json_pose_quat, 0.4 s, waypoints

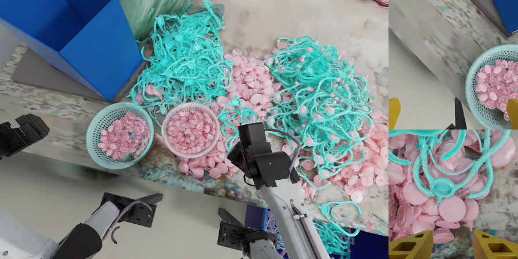R 266 -131 134, 22 2 -98, -37 -92 -11, 33. L 160 450 310, 33 32 -89, 72 -69 1, 94. Camera 151 3 752, 27 6 -96, 22 -98 0
{"right": {"position": [0.266, -0.131, 0.134], "rotation": [0.034, -0.975, 0.194, -0.105], "gripper": 0.033}, "left": {"position": [0.160, 0.450, 0.310], "rotation": [0.087, -0.893, -0.382, -0.221], "gripper": 0.094}}

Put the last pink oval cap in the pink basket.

{"right": {"position": [0.269, -0.231, 0.126], "rotation": [0.007, -0.940, 0.331, -0.088]}, "left": {"rotation": [0.087, -0.893, -0.382, -0.222]}}
